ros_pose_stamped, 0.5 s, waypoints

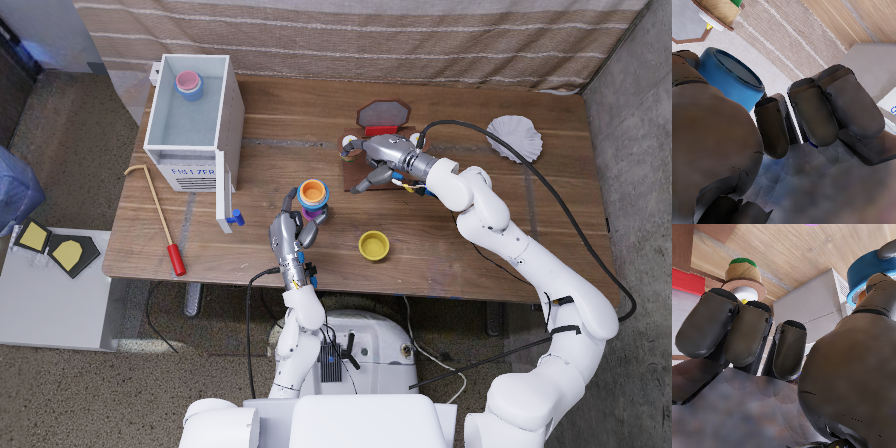R 551 4 304, -9 50 -86, -98 -18 0, 83, tips -61 -118 234, -63 -215 234, -22 -142 136, 2 -144 130, 17 -149 127. L 510 101 234, 78 -57 -27, 59 81 -1, 59, tips -78 136 216, -80 209 217, -40 149 120, -16 154 117, 1 158 112. Camera 50 49 1221, 38 0 -93, 2 -100 1
right_pose: {position: {x: 0.5507, y: 0.0039, z: 0.3038}, orientation: {x: -0.742, y: 0.618, z: 0.200, w: 0.167}}
right_gripper: {position: 0.0828}
right_thumb: {thumb_x: -0.0606, thumb_y: -0.1176, thumb_z: 0.2337}
right_index: {index_x: -0.0632, index_y: -0.2147, index_z: 0.2339}
right_middle: {middle_x: -0.0219, middle_y: -0.1420, middle_z: 0.1359}
right_ring: {ring_x: 0.0017, ring_y: -0.1441, ring_z: 0.1304}
right_little: {little_x: 0.0172, little_y: -0.1487, little_z: 0.1266}
left_pose: {position: {x: 0.5096, y: 0.1008, z: 0.2339}, orientation: {x: 0.245, y: 0.759, z: -0.190, w: 0.573}}
left_gripper: {position: 0.0594}
left_thumb: {thumb_x: -0.0783, thumb_y: 0.1359, thumb_z: 0.2160}
left_index: {index_x: -0.0801, index_y: 0.2086, index_z: 0.2169}
left_middle: {middle_x: -0.0398, middle_y: 0.1495, middle_z: 0.1196}
left_ring: {ring_x: -0.0156, ring_y: 0.1539, ring_z: 0.1168}
left_little: {little_x: 0.0010, little_y: 0.1576, little_z: 0.1120}

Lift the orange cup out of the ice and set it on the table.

right_pose: {position: {x: 0.5505, y: 0.0040, z: 0.3039}, orientation: {x: -0.742, y: 0.618, z: 0.199, w: 0.168}}
right_gripper: {position: 0.0847}
right_thumb: {thumb_x: -0.0605, thumb_y: -0.1180, thumb_z: 0.2338}
right_index: {index_x: -0.0628, index_y: -0.2139, index_z: 0.2340}
right_middle: {middle_x: -0.0219, middle_y: -0.1420, middle_z: 0.1360}
right_little: {little_x: 0.0173, little_y: -0.1487, little_z: 0.1266}
left_pose: {position: {x: 0.5242, y: 0.0670, z: 0.2245}, orientation: {x: 0.247, y: 0.756, z: -0.190, w: 0.575}}
left_gripper: {position: 0.0433}
